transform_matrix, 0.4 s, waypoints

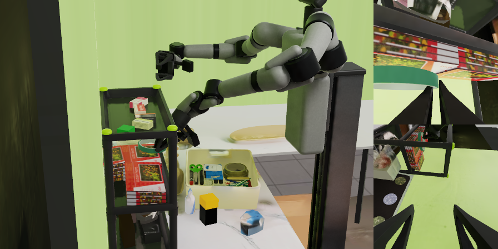R 470 -259 430, 43 90 -11, 0 12 99, 58. L 540 187 312, 65 21 -73, -34 94 -3, 8. Camera 753 1793 1003, -17 -92 -35, -98 19 0
right matrix: -0.902 0.002 0.431 0.470 0.428 0.123 0.895 -0.259 -0.051 0.992 -0.112 0.430; gripper: 0.058
left matrix: -0.680 -0.336 0.651 0.540 -0.264 0.941 0.211 0.187 -0.684 -0.028 -0.729 0.312; gripper: 0.008

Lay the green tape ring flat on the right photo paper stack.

right gripper: 0.059
left matrix: -0.671 -0.380 0.636 0.555 -0.304 0.924 0.232 0.188 -0.676 -0.038 -0.736 0.308; gripper: 0.000
